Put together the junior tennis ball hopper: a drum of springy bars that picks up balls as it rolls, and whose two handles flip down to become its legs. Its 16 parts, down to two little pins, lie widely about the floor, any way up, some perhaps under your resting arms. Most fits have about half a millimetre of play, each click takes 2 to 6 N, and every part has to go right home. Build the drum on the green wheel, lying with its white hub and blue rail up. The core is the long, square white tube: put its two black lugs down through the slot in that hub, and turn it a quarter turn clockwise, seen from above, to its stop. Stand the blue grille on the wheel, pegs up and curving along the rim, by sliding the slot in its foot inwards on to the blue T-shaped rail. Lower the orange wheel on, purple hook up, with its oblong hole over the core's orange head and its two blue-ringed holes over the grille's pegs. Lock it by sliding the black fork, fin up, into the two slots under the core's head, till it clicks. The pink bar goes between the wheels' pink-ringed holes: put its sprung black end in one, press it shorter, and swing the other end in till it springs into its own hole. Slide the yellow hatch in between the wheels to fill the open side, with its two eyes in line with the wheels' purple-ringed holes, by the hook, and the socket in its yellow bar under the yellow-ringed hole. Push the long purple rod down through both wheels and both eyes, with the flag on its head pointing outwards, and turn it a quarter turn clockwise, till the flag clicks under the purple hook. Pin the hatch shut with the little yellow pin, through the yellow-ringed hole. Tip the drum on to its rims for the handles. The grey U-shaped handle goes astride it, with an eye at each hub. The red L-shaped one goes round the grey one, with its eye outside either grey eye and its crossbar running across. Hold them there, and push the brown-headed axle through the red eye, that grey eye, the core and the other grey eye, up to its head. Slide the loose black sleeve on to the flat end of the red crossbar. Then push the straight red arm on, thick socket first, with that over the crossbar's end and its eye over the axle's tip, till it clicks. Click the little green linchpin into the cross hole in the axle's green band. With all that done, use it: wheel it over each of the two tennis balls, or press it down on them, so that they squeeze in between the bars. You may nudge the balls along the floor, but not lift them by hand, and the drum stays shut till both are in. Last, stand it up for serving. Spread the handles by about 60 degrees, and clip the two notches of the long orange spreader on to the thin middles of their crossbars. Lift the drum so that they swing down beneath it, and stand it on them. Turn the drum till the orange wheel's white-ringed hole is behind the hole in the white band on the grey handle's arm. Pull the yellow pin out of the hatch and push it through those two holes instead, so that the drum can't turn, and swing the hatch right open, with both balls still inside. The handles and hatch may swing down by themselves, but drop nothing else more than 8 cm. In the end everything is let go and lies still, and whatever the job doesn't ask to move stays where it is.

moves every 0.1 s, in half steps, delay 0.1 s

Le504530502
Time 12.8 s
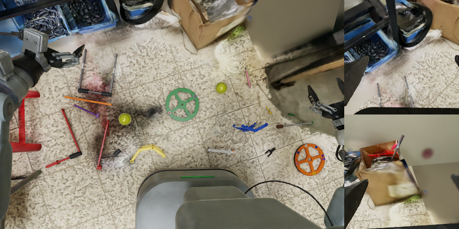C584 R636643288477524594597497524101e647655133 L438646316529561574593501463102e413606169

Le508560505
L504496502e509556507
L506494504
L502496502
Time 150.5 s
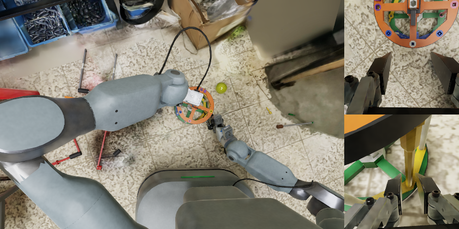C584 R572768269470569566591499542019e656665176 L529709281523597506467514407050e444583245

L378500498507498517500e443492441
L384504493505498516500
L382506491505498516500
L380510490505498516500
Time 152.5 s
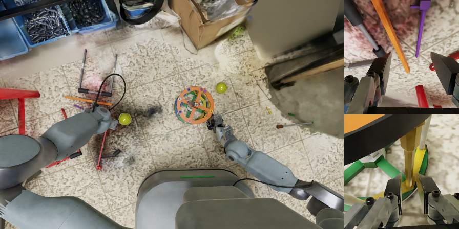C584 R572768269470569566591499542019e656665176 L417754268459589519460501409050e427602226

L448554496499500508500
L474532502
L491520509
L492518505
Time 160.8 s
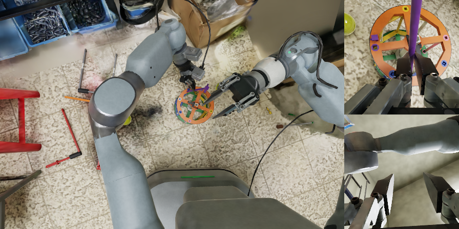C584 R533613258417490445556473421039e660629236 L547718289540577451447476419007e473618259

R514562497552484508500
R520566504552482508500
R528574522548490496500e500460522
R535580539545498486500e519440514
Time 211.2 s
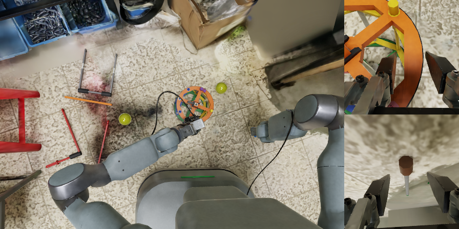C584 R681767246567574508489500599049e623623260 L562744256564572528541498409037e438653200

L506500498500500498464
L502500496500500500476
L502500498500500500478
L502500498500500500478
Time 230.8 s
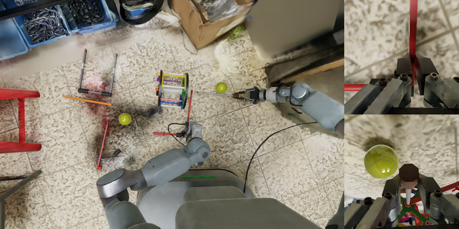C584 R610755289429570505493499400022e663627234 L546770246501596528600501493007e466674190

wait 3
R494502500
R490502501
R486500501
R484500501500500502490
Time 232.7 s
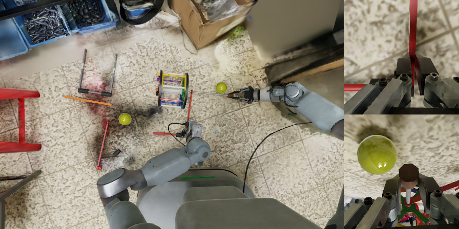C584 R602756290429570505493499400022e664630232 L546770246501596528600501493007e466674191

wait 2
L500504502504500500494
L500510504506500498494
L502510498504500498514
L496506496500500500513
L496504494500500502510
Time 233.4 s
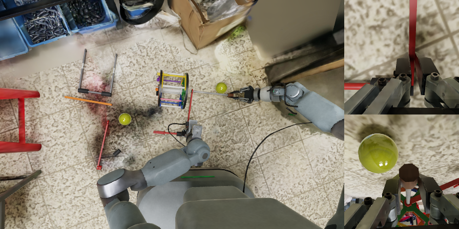C584 R602755290429570505492499400022e664630232 L547771247502595531600500493012e466674190

L496504496
L498504494
L498502494
L500502496
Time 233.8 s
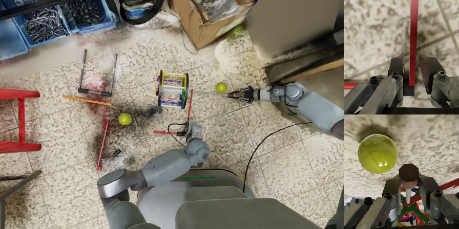C584 R602755290429570505492499400022e664630232 L547771247501595531600501493018e466674190

hold
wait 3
L500486494
L499470490
L501460486
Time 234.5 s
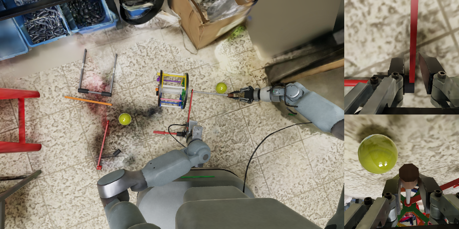C584 R602755290429570505492499400022e664630232 L547769246501595531600502493018e465674190

L499458488
L486446499499488492532
L469434512499478484532
L445422534500462476522e442474451
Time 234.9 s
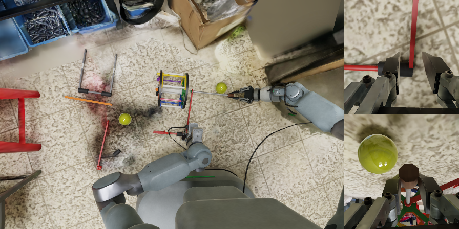C584 R602755290429570505492499400022e664630232 L545760244502595530600498499036e461672187

L434414543498452470506e438468443
L428420548501450468500
L430428551500450470500
L428444546498450472500
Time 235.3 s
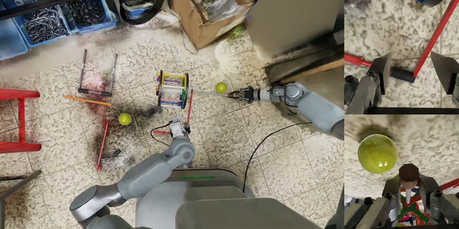C584 R602755290429570505492499400022e664630232 L529743252513594531590475537050e447665176

L428452550500452470500
L422466546500450472500
L422470548500448472500
L424478546498450472500
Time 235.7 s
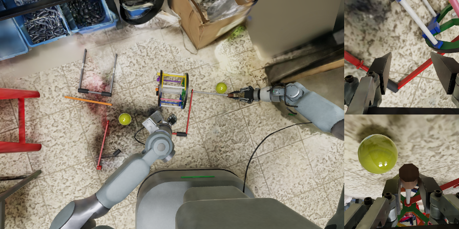C584 R602755290429570505492499400022e664630232 L516736261523590536562458566050e440657168

L418484548498450472500
L416492547498450472500e504490450
L414496545498448474500e514500453
L418498546498446472500
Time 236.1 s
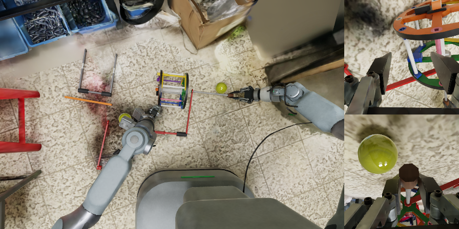C584 R602755290429570505492499400022e664630232 L502733269527586543529450582050e439655160

L418500546498448472500
L416504545498448472500
L416504545498448470500
L416508545498448470500
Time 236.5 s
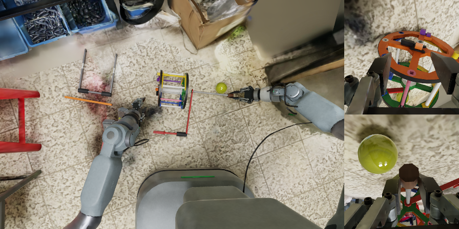C584 R602755290429570505492499400022e664630232 L488733278528581552485451586050e445658153

L416512545498448472500
L418518546498448472500e582558505
L418520548498448472500e597564518
L420526546498448470500
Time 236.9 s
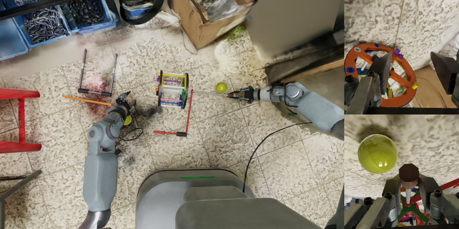C584 R602755290429570505492499400022e664630232 L472737286525576560445460573050e457667153

L418528548498448470500
L420546546498450470500e581546561
L422558546498450470500e590546575
L424574544497448468500
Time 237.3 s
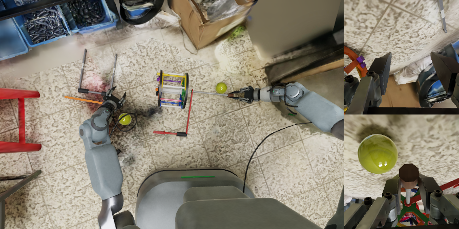C584 R602755290429570505492499400022e664630232 L457745295518572567415477548050e473676162

L418582546496446470500
L433580541498456474500e546514598
L451574538498464478500e542508600
L475548534499480486500
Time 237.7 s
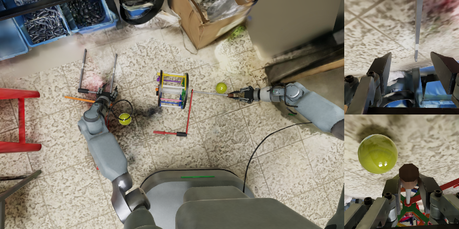C584 R602755290429570505492499400022e664630232 L442763304508571570401498514050e484680180

L494526526500494496500
L497516518
L497510516e510498531
L495504512e510498523
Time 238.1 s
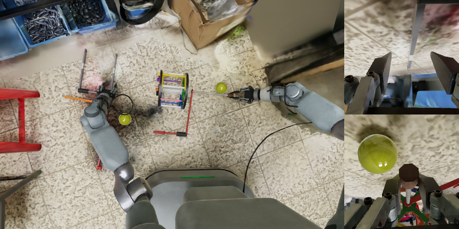C584 R602755290429570505492499400022e664630232 L441768308508572569401499512050e486680188

L497496510
L496496504
L496496504
L496496504
L496496504
L498496504
hold
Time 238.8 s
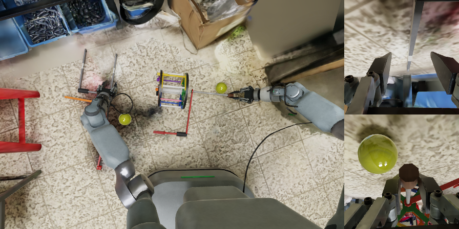C584 R602755290429570505492499400022e664630232 L441768309508571570401500511050e486680190

hold
hold
L499514514500500500470
L500524526502500500470
L502528526500500500479
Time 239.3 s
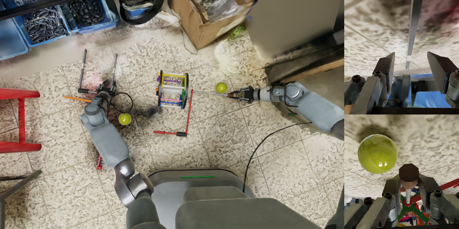C584 R602755290429570505492499400022e664630232 L441769311508570571401500511033e486680192

L507526519498502500494
L503516510
L501514508
L501514508e504496524
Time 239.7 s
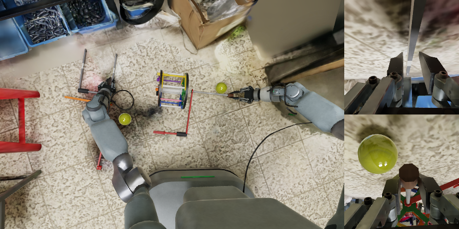C584 R602755290429570505492499400022e664630232 L441773315508570571401500511020e484678198

L503514510e506494525
L505512512
L505514508
L500510506
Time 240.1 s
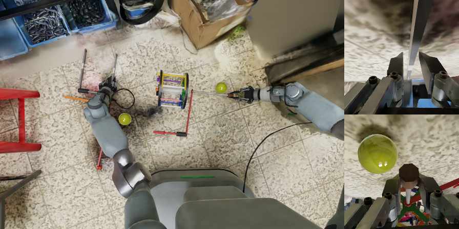C584 R602755290429570505492499400022e664630232 L442775317508570571401500512020e484677202

L500506504500500500481
L500504502500500500481
L500504500500500500490
L500504500500500500494
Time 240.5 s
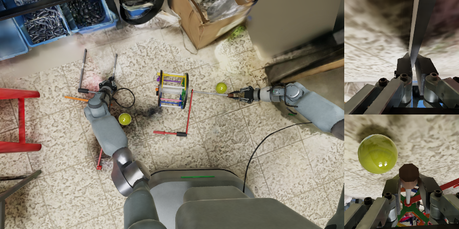C584 R602755290429570505492499400022e664630232 L442776318508570571401500512007e483677203

L500504498500500500494
L500504498498500500494
L500504496
L500502496
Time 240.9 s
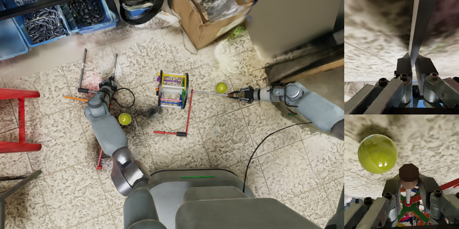C584 R602755290429570505492499400022e664630232 L442776318509570571401500512007e483677203

hold
hold
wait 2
L500490498
L500478500
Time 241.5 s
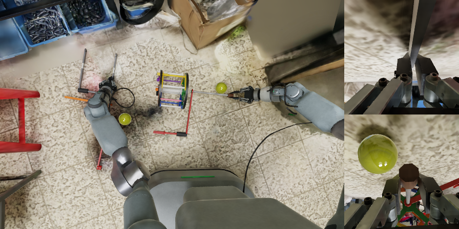C584 R602755290429570505492499400022e664630232 L442776318508571570401500512007e483677203

L500466504
L499458508
L509426507507504511494
L523398508509506519494
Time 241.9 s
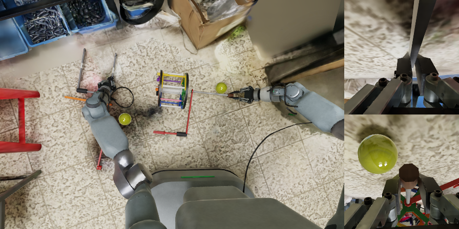C584 R602755290429570505492499400022e664630232 L442768317507571570401498512007e487679197

L535374511512510527494
L537360515516514531494
L541358511515514533494e503508418
L543362510515512533494e481504418
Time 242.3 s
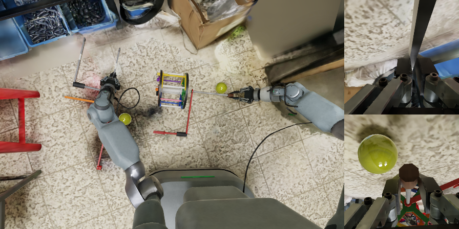C584 R602755290429570505492499400022e664630232 L449747317500568574404480518007e495681186

L546364506513516533494
L548364508514516531494
L545358510516514531494
L548362508514514531494e445490459
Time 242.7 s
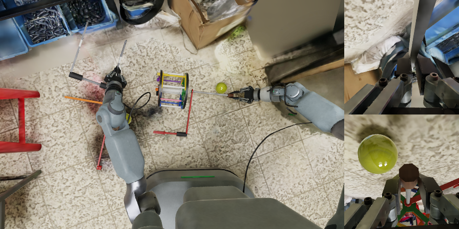C584 R602755290429570505492499400022e664630232 L458722317493561579413457525007e492681173

L548362506514514531494e426488468
L548364506513516533494
L556366506514516531494
L552364506514514529494
